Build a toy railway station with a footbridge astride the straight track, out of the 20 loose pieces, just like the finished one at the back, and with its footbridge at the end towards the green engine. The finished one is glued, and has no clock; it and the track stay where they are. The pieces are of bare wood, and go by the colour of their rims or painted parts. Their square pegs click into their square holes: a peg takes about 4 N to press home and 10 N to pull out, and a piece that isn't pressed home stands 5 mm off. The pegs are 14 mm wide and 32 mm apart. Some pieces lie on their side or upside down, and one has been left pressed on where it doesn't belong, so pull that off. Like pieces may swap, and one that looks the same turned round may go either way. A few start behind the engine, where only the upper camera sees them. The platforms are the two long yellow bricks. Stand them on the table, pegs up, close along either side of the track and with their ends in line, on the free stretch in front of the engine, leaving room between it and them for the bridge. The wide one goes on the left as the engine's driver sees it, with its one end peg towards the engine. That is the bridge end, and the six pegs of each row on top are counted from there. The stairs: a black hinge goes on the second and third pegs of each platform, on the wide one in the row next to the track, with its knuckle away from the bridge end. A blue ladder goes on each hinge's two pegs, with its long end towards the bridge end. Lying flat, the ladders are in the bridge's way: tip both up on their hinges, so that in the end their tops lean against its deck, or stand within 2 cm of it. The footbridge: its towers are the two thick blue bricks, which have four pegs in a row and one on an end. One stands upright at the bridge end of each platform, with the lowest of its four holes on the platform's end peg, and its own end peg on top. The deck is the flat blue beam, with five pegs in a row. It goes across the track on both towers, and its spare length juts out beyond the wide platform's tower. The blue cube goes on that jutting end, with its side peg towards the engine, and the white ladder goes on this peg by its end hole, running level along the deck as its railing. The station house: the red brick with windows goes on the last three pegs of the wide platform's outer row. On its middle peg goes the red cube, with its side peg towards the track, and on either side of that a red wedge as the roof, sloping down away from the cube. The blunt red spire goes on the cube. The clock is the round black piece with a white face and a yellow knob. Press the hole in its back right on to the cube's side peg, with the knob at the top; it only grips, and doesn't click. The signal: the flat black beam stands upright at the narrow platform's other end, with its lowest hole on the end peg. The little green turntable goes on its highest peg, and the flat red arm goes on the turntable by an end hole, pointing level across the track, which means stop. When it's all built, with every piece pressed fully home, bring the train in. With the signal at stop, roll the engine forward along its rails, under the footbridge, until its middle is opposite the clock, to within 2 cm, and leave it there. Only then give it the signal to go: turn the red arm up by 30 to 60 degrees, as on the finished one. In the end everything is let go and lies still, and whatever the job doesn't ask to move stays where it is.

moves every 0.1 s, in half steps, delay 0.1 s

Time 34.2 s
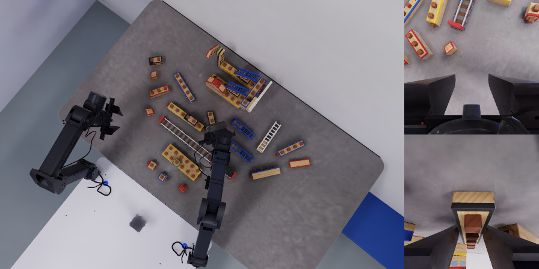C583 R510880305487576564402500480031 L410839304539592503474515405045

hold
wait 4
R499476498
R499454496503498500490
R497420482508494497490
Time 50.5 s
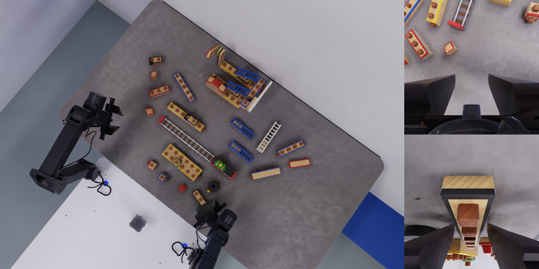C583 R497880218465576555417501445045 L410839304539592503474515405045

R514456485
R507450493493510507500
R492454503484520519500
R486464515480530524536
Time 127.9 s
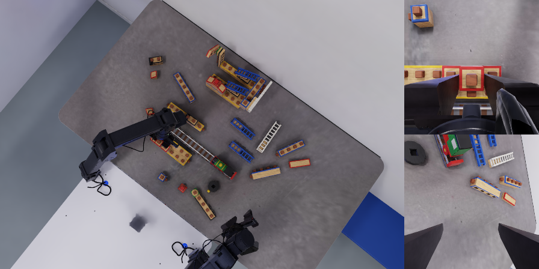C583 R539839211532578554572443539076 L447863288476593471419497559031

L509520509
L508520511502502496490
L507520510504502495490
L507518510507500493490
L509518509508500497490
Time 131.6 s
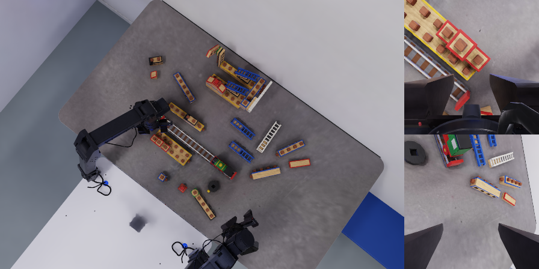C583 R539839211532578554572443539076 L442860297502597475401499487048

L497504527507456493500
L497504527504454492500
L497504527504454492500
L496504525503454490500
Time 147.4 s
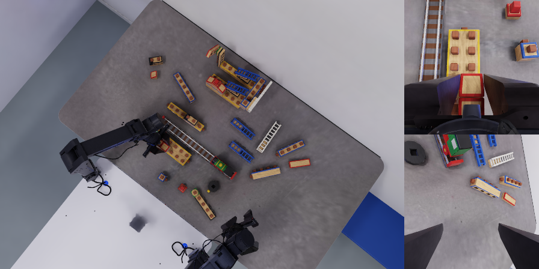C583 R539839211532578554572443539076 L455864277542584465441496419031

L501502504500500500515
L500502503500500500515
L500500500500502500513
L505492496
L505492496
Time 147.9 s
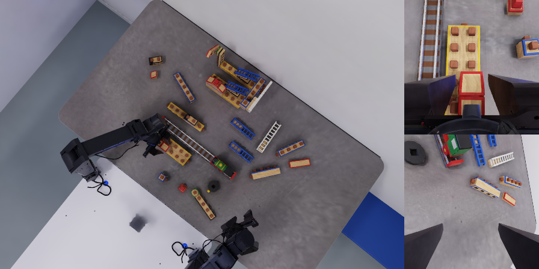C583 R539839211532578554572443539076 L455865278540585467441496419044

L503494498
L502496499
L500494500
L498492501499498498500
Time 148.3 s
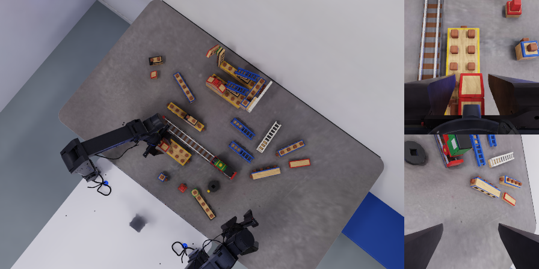C583 R539839211532578554572443539076 L455864277541585466440496420045

L492472506
L487452512
L481436541502490496500
L475432565504482492500
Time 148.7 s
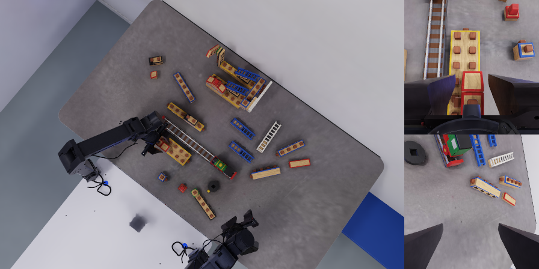C583 R539839211532578554572443539076 L454858279543584466442497419045

L475444575507478493500
L479456570507478493500
L481464566505480494500
L488476545505486496500
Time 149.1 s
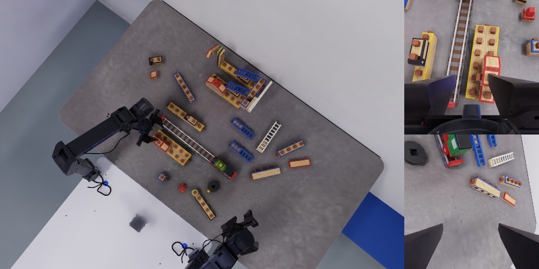C583 R539839211532578554572443539076 L450849292551583476453503412045

L490482547503486498500
L486484559503484498500
L480482579503478498500
L486490549502486499500
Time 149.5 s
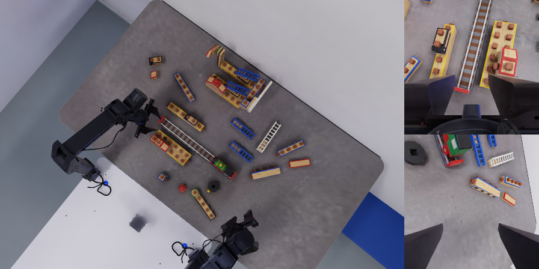C583 R539839211532578554572443539076 L448845303555582483463506407045

L488496548500488500500
L486496562500484500500
L480496579500480500500
L488496551500488500500
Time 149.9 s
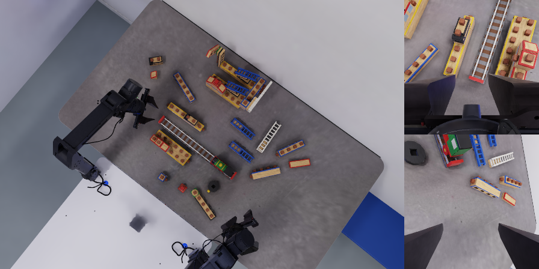C583 R539839211532578554572443539076 L446843314557582489472507404045

L486502549498488501500
L485502561498486501500
L480504579501482502500
L488504551501488502500
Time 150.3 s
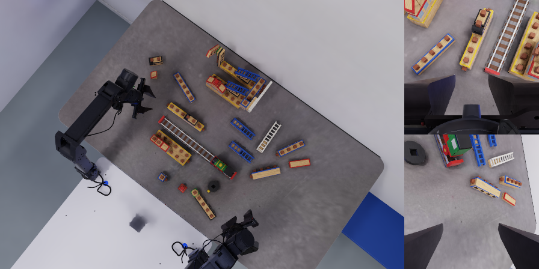C583 R539839211532578554572443539076 L443843325557582494480507402045

L486510549498490501500
L486516562497488502500
L479520577497484502500
L485514548497490502500
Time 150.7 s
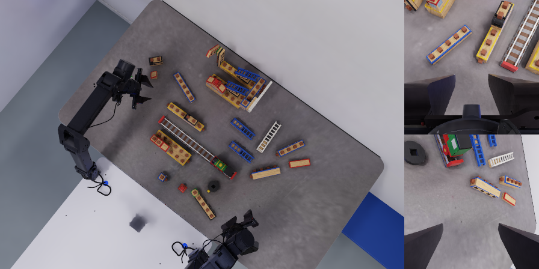C583 R539839211532578554572443539076 L441845337557582498488506401045

L487522544497492502500
L487532554495490504500
L483542569495488504500
L486530545497492502500
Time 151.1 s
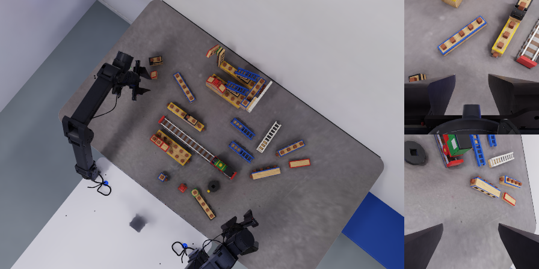C583 R539839211532578554572443539076 L439849347556583500493504400045

L488534538495494504500
L490544544492492503500
L486556549492492503500
L486546535492492503500
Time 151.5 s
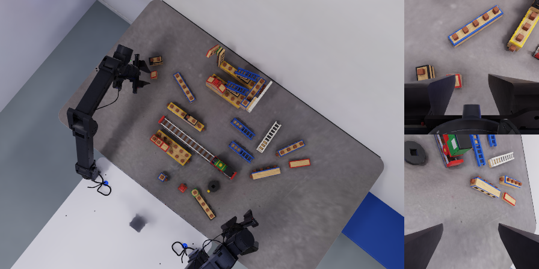C583 R539839211532578554572443539076 L437856356555584500498502400045

L492534526497494502500
L496532522497496502500
L495534524
L494530519
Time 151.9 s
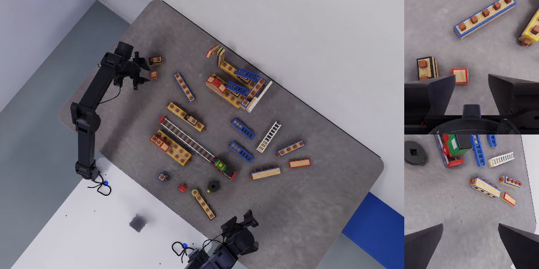C583 R539839211532578554572443539076 L436862360554584499500499400045

L493524515497496502500
L495520514
L495520511
L495520511
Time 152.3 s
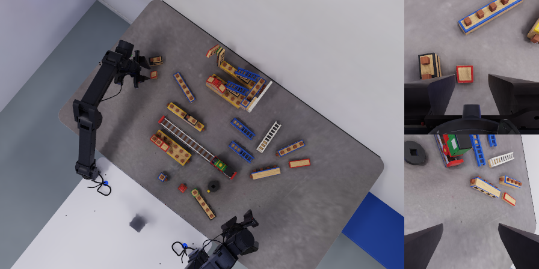C583 R539839211532578554572443539076 L436865363554584499501498400045

L495520511
L495518511497496502500
L496514508
L495510504
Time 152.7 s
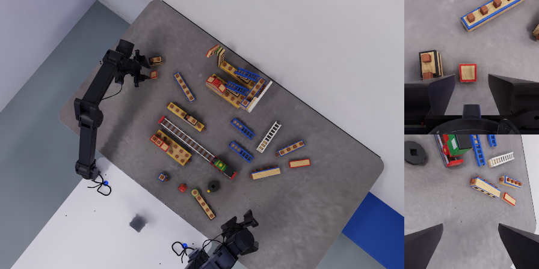C583 R539839211532578554572443539076 L436868365554584499502498400045

L496508501
L496508501
L496508501
L496508501
L497506500
L498504501
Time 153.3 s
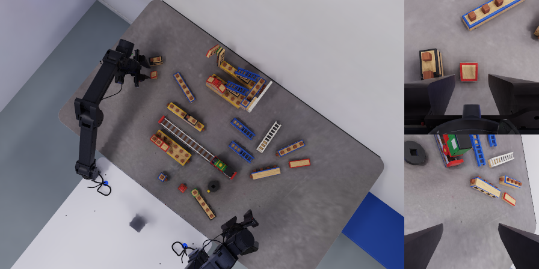C583 R539839211532578554572443539076 L435868365553585499503497400045

hold
hold
hold
hold
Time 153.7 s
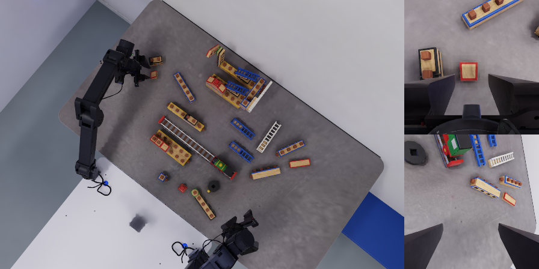C583 R539839211532578554572443539076 L435869365553585499503496400045

L504518505
L507532507500502500500
L510540510
L510534507
L510518507
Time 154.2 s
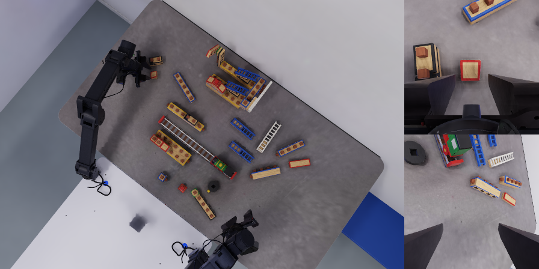C583 R539839211532578554572443539076 L435874366552585498503495400045

L512512503
L511514502
L512516499
L509518499
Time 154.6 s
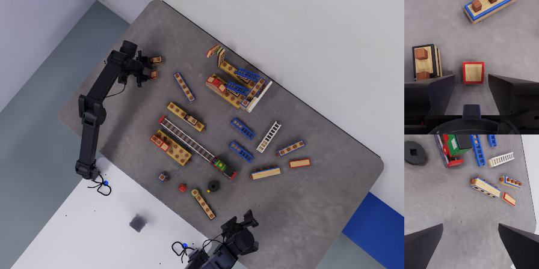C583 R539839211532578554572443539076 L437877367553585498503496400045

L509518499
L509518499
L508514497500502500460
L505508496500502500460
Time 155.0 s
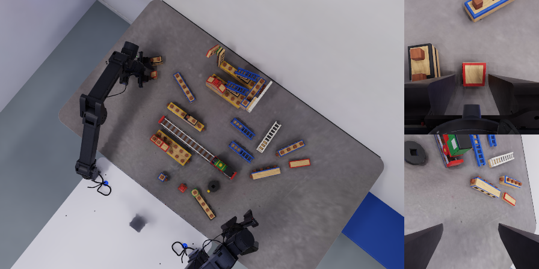C583 R539839211532578554572443539076 L438880367553585498503496400038

L503504498500502500470
L503504498500502500470
L505504496500502500470
L505504496
L503504498
L503504498
L503502498
L503502498
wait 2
L501482494
L500462490
L500452463497508502490
L500446443497514502490
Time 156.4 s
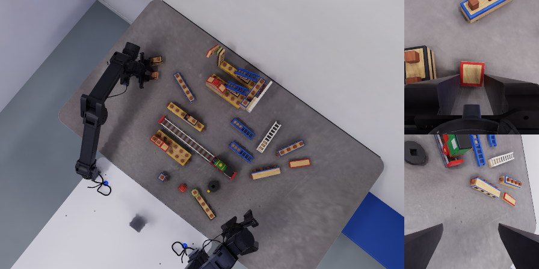C583 R539839211532578554572443539076 L438879365552585496501495400032

L498454447498512501490
L498464442497512500490
L499466437497514500490
L501462433497516500490
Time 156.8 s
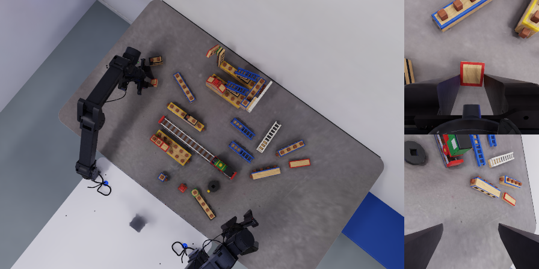C583 R539839211532578554572443539076 L438873353550586489493492401032

L504460430499516498490
L503460429499516498490
L502462432499514498490
L501462430499514498490
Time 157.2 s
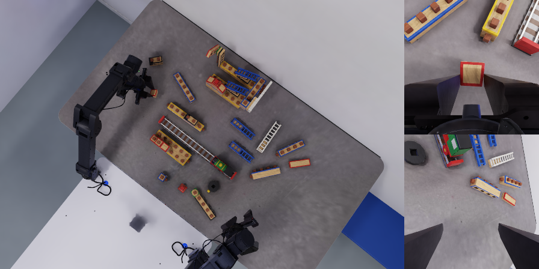C583 R539839211532578554572443539076 L439868340547586482482489402032

L500462428499514498490
L501462430500514497490
L501462430500516497490
L501462430502516496490
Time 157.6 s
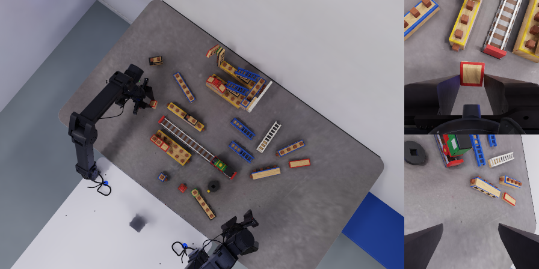C583 R539839211532578554572443539076 L439864326545586476473488405032

L501462430502516496490
L501462430502516496490
L503464429504518495490
L501464430504518495490
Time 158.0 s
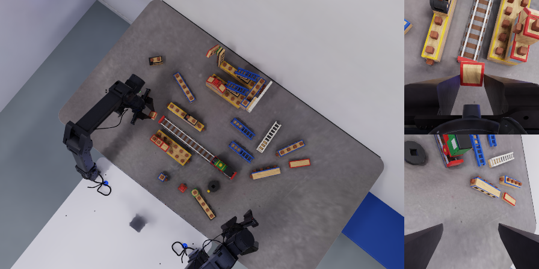C583 R539839211532578554572443539076 L439859313543586472462489408031

L501464430505518494490
L499464431505518494490
L501466437505518494490
L501476464504510495490
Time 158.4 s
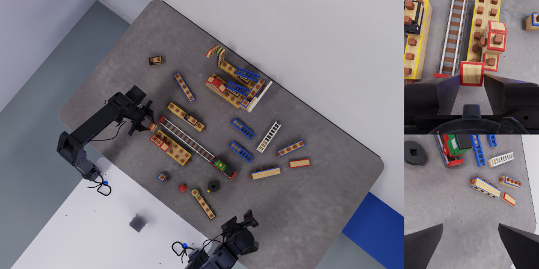C583 R539839211532578554572443539076 L439855299541586468450492414031

L499480471502508496490
L498482470504510495490
L500480466504510495490
L500482473504508495490
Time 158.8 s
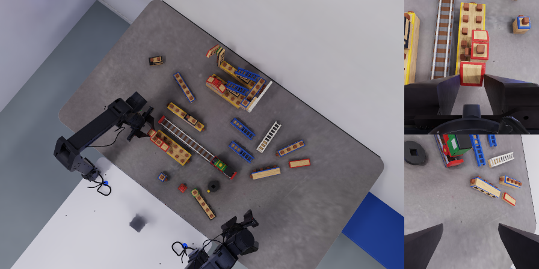C583 R539839211532578554572443539076 L439853293540585466444494418031

L500484483504506495490
L500492493
L500500500
L500504503
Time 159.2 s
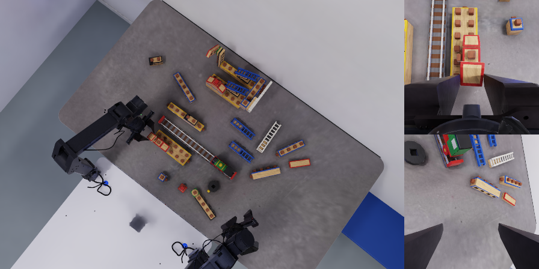C583 R539839211532578554572443539076 L439853289539585465441495420031

L501504502
L501504502
L501502502
L500496503
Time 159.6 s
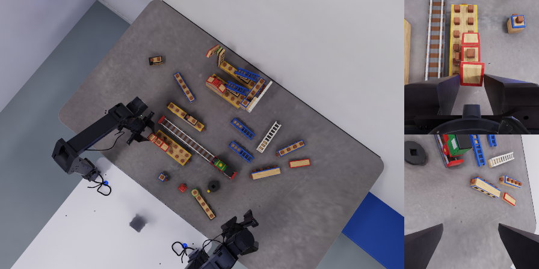C583 R539839211532578554572443539076 L439855289539585466440495420031

L500492503
L500492503
L500492503
L500490503
L500492503
L501492502
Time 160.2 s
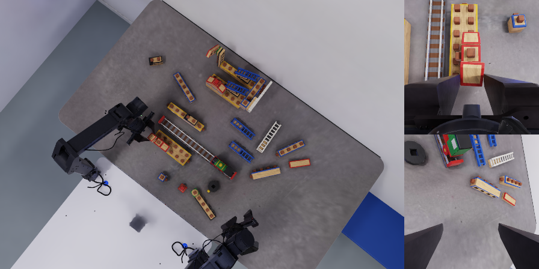C583 R539839211532578554572443539076 L439856289540585466440496420031

L501494502
hold
hold
hold
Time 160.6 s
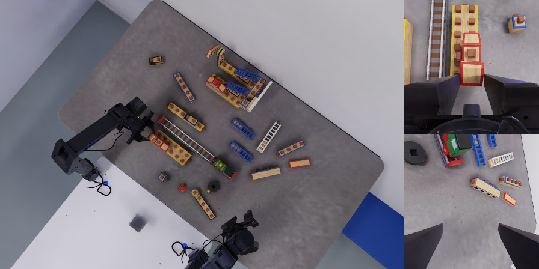C583 R539839211532578554572443539076 L439855290540585466441496420031

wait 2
L502510499
L502522496499500498490
L500520497
L503518498
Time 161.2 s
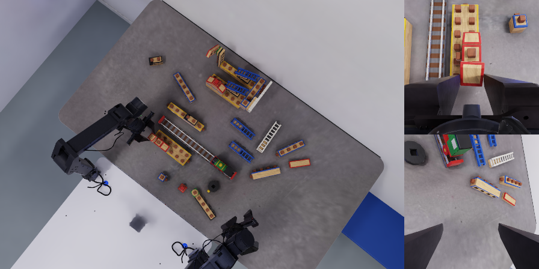C583 R539839211532578554572443539076 L439857289541585466441497420031

L506518498
L505516496
L504514495
L502516496
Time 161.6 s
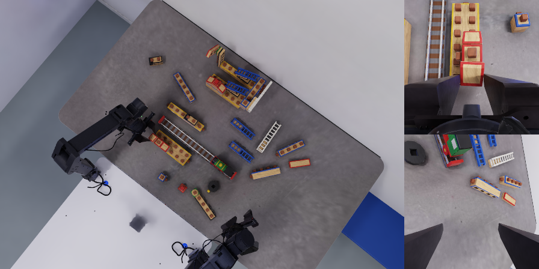C583 R539839211532578554572443539076 L440858289542585467440498420031

L502516496
L502514496
L502514496
L500514497
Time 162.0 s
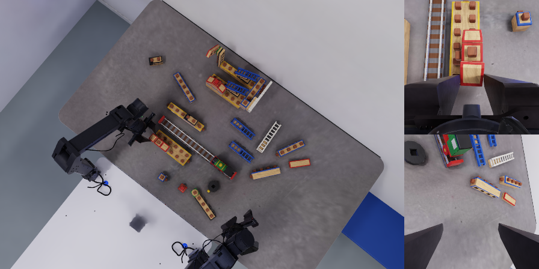C583 R539839211532578554572443539076 L440860289542585467441498420031

L500516497
L499516496
L500512497
L500510497
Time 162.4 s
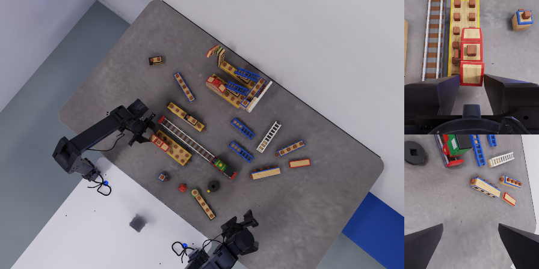C583 R539839211532578554572443539076 L440861289542584466441497420031

L499510498
L499508498
L500508497
L500508497
L499508498
L499508498
L499504498
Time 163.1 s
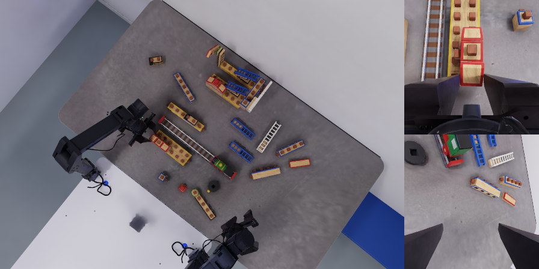C583 R539839211532578554572443539076 L440862289542584466441497419031

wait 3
L494512499501500504490
L488522501500500507490
L484528502500500510490
L481528504498500511490
L480528502503500510490
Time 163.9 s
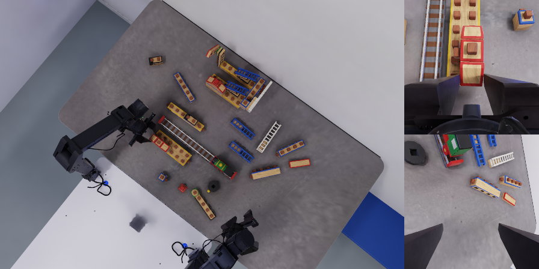C583 R539839211532578554572443539076 L440863289542584465441496419031

L478522501507498510490
L480522502508498514490
L479522505509498519490
L477522506505498521490
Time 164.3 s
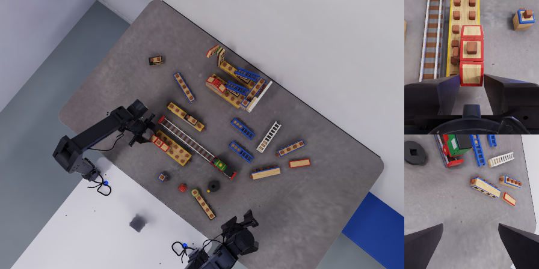C583 R539839211532578554572443539076 L440864289543583465441497419031

L479522508502498520490
L485514506502498513490
L489508505504498505490
L494502505504498502490
